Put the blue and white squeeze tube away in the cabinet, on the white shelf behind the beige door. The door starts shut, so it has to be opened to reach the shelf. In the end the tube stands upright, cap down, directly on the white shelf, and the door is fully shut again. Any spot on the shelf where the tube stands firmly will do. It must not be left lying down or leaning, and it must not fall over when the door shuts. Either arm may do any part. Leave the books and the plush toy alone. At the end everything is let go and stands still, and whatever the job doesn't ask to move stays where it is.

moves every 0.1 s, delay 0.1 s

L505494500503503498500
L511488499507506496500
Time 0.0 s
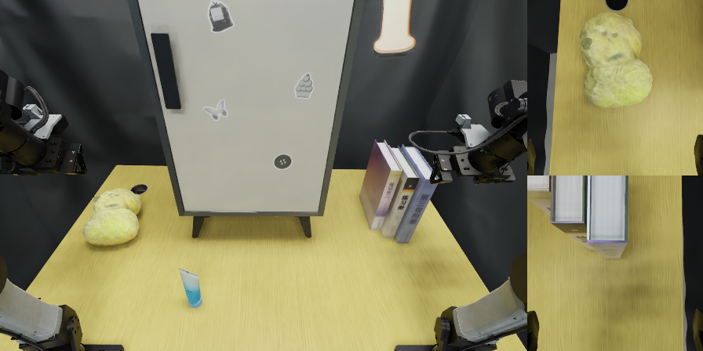C538 R610606382499589545600501499098 L387603384498587550600501503098

L523475498514513492489
L533462497521518489489
L539453494526522486486
L544449494528525485491
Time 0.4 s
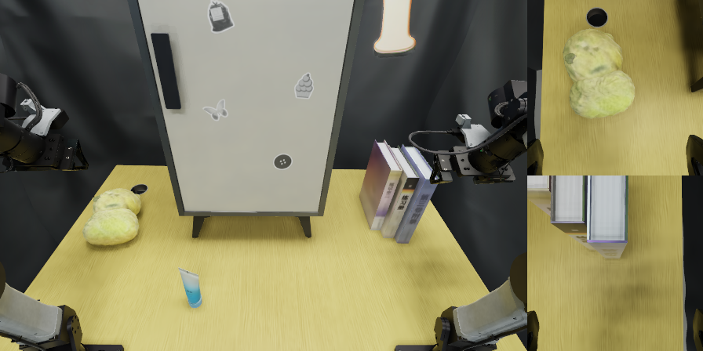C538 R610606382499589545600501499098 L392598384510580559600494493086

L546449496528526485487
L547449497528527484492
L547449497528528484488
L546448496529528484491
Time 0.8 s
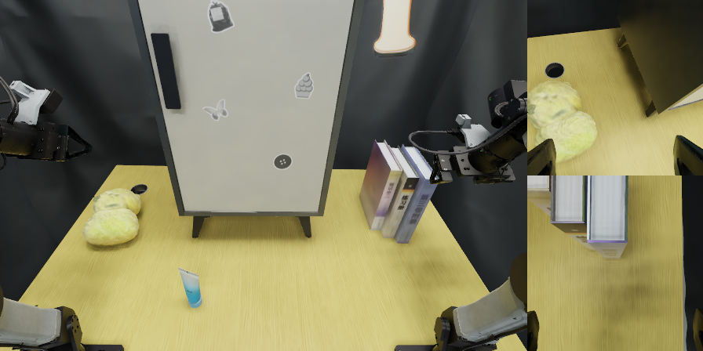C538 R610606382499589545600501499098 L403584383534560572594484469071

L547446494530528484487
L547444492530527484492
L547442491530527484488
L547440490531527484491
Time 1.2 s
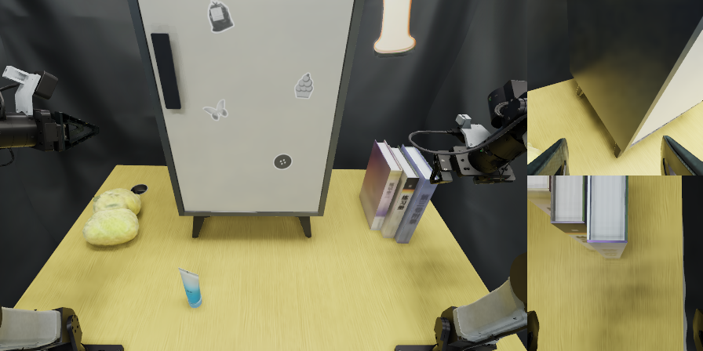C538 R610606382499589545600501499098 L415572383558534574581481445055

L545439489531527484487
L543438488531526484492
L536441487529523486491
L531446486526520488495
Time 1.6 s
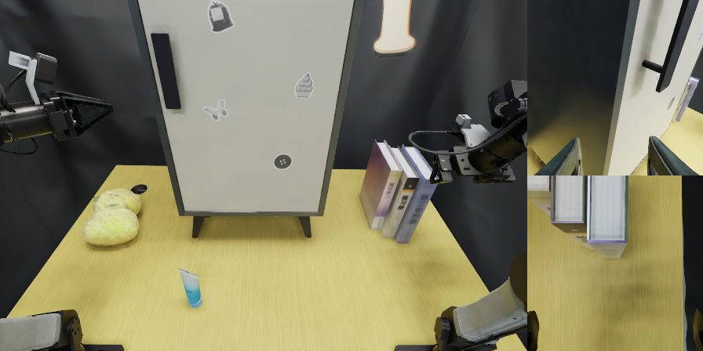C538 R610606382499589545600501499098 L428560382578506562562486423041

L521456486521514492495
L515465487517510494500
L508478491510506497500
L504488495505504498500
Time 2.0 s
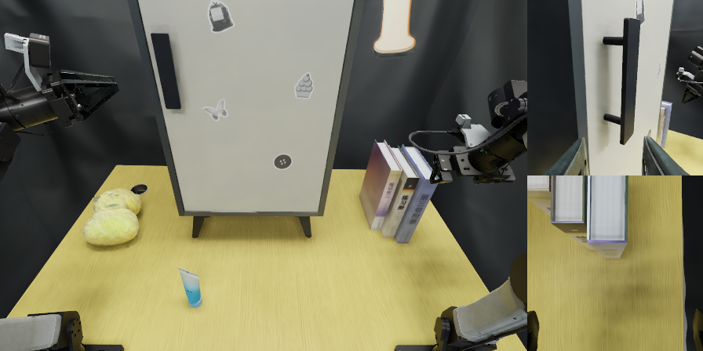C538 R610606382499589545600501499098 L435549380586488549549497413035

L502494497502502499500
L502496497
L502498497
L502498497
